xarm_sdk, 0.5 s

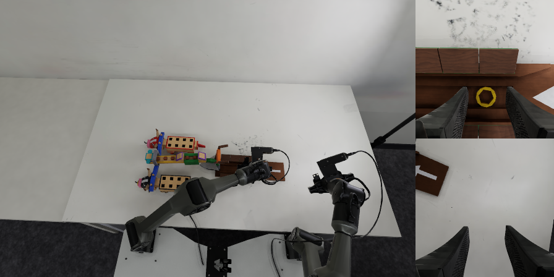R 204 -373 198, 49 -19 -85, 27 -89 36, 41. L 308 -142 32, 41 -2 -91, -2 -100 1, 43. Camera -81 34 996, 48 3 -88, 4 -100 -1
right.set_servo_cartesian([204.4, -373.4, 197.6, 157.3, -22.6, 25.9])
right.set_gripper_position(352)
left.set_servo_cartesian([308.2, -141.7, 32.0, 179.3, -24.1, -0.9])
left.set_gripper_position(363)

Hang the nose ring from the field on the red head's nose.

right.set_servo_cartesian([204.3, -373.3, 197.8, 157.3, -22.5, 25.9])
right.set_gripper_position(354)
left.set_servo_cartesian([303.5, -151.4, 26.3, 178.1, -23.9, -1.3])
left.set_gripper_position(362)
